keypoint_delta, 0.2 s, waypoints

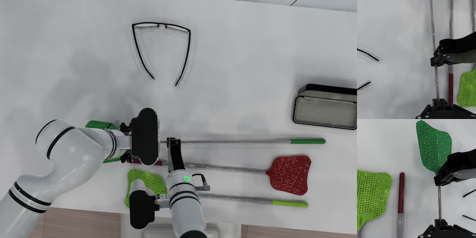R -38 799 -99, -17 88 45, 7 -45 89, 4. L -123 781 -96, 14 98 -11, 1 -11 -99, 8. Camera 860, -2 100 -5, 100 2 0

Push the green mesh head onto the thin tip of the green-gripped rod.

R501500500499498504498502496 L507500500498501508498499492
